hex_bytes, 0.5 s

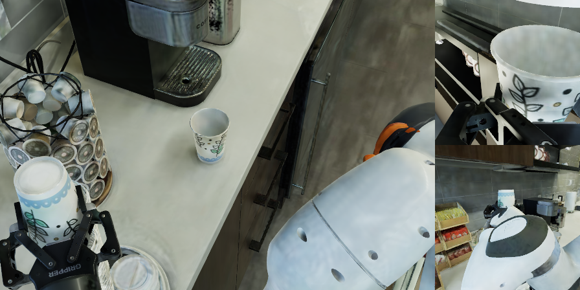R -218 580 394, -31 -27 91, -95 1 -32, 74. Camera 996, 0 77 64, 100 0 0

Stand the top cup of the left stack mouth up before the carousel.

5797FC88B8008008009CB
